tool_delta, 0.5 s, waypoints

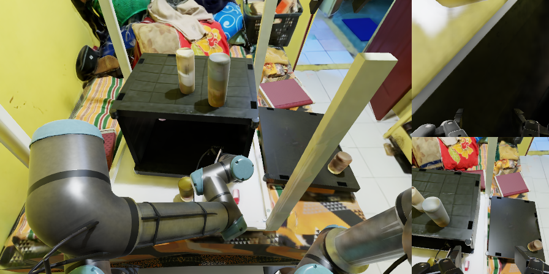R 230 156 417, 0 89 45, 100 -2 2, 73. L 44 817 507, -24 78 58, -57 -60 56, 66. Camera 907, 1 79 62, 100 -1 0

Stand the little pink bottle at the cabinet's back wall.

R500500500500500500500 L525366396535497420501
